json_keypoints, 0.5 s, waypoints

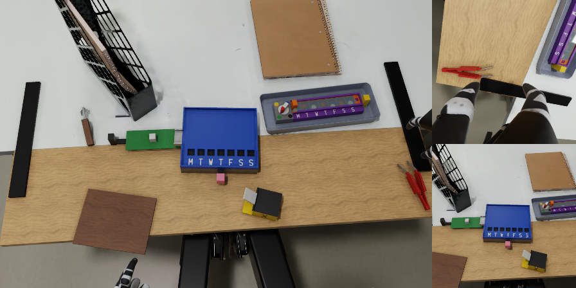R 484 -366 134, 15 5 -99, 92 36 15, 53, tips 10 32 210, 15 100 204, -3 54 137, -25 64 135, -47 75 135. L 254 216 39, 97 -12 22, 24 16 -96, 36, tips 7 47 189, 16 135 185, 25 88 133, 47 95 126, 69 106 120. Camera 119 51 891, 42 0 -91, -1 -100 0
{"right": {"points": [466.3, -371.6, 252.1, 450.2, -379.4, 127.9, 517.7, -352.7, 139.2], "thumb": [10.5, 32.0, 210.2], "index": [15.4, 99.5, 203.6], "middle": [-2.6, 54.5, 137.4], "ring": [-25.4, 63.6, 135.4], "little": [-47.4, 74.8, 135.2]}, "left": {"points": [138.1, 229.8, 12.1, 260.9, 220.1, 12.2, 247.5, 211.0, 65.5], "thumb": [6.9, 46.6, 188.7], "index": [16.1, 134.6, 185.2], "middle": [25.2, 88.3, 133.3], "ring": [47.0, 95.1, 125.8], "little": [68.8, 106.4, 120.1]}}

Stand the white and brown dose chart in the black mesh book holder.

{"right": {"points": [466.2, -371.7, 252.1, 447.6, -380.5, 127.4, 520.4, -351.8, 139.7], "thumb": [10.5, 32.1, 210.2], "index": [15.4, 99.4, 203.6]}, "left": {"points": [129.7, 207.7, -2.5, 252.0, 212.5, -15.7, 245.5, 208.9, 39.1], "thumb": [7.0, 46.9, 188.8], "index": [16.2, 133.8, 185.1], "ring": [47.0, 95.1, 125.7]}}
